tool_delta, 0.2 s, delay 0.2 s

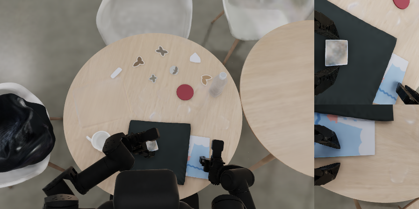R 244 1410 188, 5 94 34, 99 0 -14, 37. L -39 1367 250, 41 91 12, 30 0 -96, 63. Camera 1427, -1 95 32, 100 1 0

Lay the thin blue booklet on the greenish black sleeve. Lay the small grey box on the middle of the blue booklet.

R500500499500499500488 L475463490501500499459
